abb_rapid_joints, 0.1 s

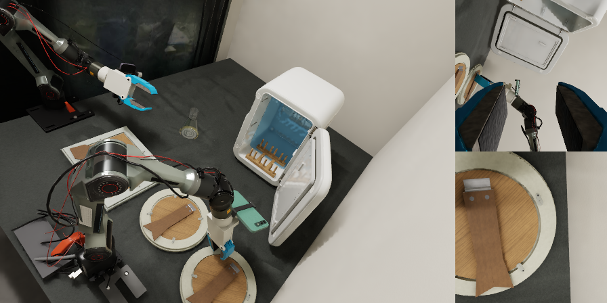R joints -33 91 -58 -4 45 111, 322 -490 54, 16 -20 -97, 15 -96 23, 25. L joints 52 64 -20 51 -53 -15, 277 60 227, 54 -84 -1, 36 22 91, 49. Camera -44 -707 863, 52 50 -69, 83 -50 27
T_ROB_R: MoveAbsJ [-33.4,90.6,-58.3,-3.6,44.9,111.1], vmax, fine, tool0;
T_ROB_R: g_MoveTo 24.9;
T_ROB_L: MoveAbsJ [52.1,64.4,-20.0,50.8,-52.6,-14.9], vmax, fine, tool0;
T_ROB_L: g_MoveTo 49.0;

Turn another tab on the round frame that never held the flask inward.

T_ROB_R: MoveAbsJ [-30.8,91.1,-58.9,-6.9,41.6,106.1], vmax, fine, tool0;
T_ROB_R: g_MoveTo 24.5;
T_ROB_L: g_MoveTo 49.2;
